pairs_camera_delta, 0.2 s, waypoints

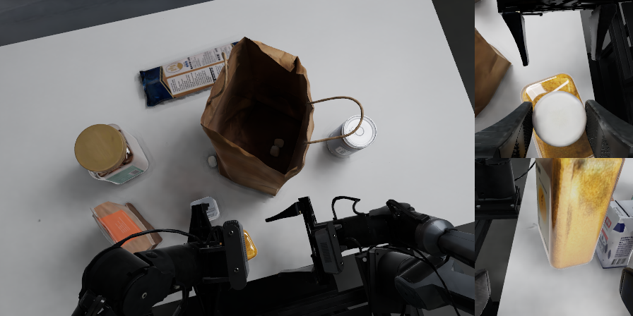R 82 172 656, -91 25 32, -21 -96 16, 98. L -8 157 549, 52 10 85, 13 97 -20, 40. Camera 791, 2 -17 -99

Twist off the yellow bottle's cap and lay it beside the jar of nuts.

R: position x=-1 y=+0 z=+0 rotation rx=+0.3 ry=+0.0 rz=-0.1 grip=+1 | L: position x=+13 y=+2 z=-1 rotation rx=+2.7 ry=+3.4 rz=+5.0 grip=-12
